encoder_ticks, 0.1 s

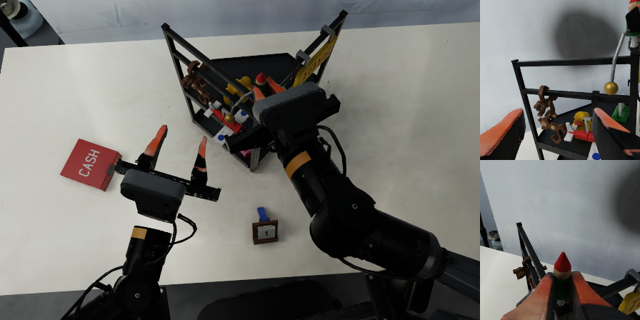R joints 56 86 -84 -64 47 70, 325 8 431, 92 30 -25, 31 -95 -1, 16. L joints -61 52 -32 -74 -43 76, 283 138 362, 94 -34 0, -33 -93 -16, 60. Camera 73 59 874, 31 -2 -95, -8 -100 -1
2682,3028,1094,1317,2586,2842,16,1358,2637,1689,1210,1563,2916,60

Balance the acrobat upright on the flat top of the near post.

2676,3028,1100,1317,2587,2842,9,1358,2637,1689,1210,1563,2916,60
